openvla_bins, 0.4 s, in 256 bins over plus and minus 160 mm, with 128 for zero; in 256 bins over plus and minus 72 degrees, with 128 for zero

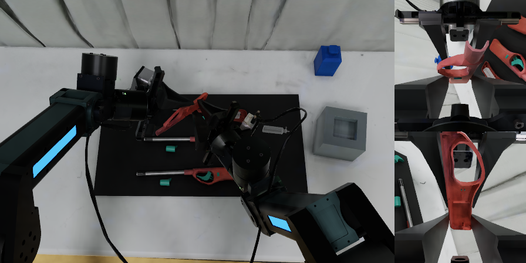R 3 -45 760, -52 -71 48, 30 -68 -67, 30. L -23 -45 748, 91 2 41, -32 68 66, 30. Camera 853, -2 -37 -93

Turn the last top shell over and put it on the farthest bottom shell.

128 128 128 128 128 128 141 128 128 129 128 128 128 55
